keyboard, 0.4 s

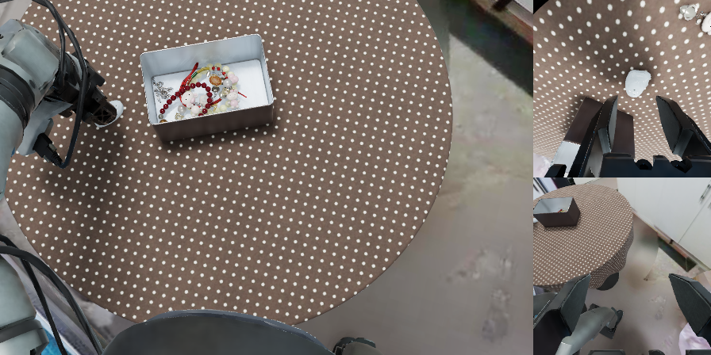R 288 526 7, -23 56 80, 97 10 21, 82. L -205 678 267, 13 99 11, -69 1 73, 40. Camera 718, 0 97 25, 100 0 0

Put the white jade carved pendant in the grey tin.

L> f1 w1
